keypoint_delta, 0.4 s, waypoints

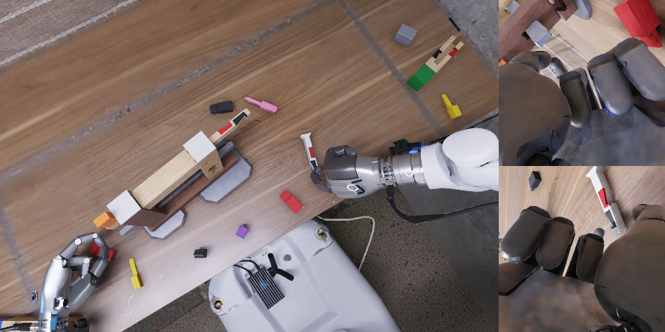R 184 712 156, -13 86 48, 98 3 22, 44, tips -25 -137 238, -22 -186 238, -4 -138 138, 19 -142 130, 32 -145 124. L -294 664 -17, 77 24 60, -64 18 75, 0, tips -40 160 222, -40 166 222, -18 138 131, 4 142 127, 22 145 123. Camera 768, 0 98 21, 100 0 0

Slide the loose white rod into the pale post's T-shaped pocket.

R472525509496500499505500501t500500500i500501500 L500500500497501503503499497t500500500l500500500
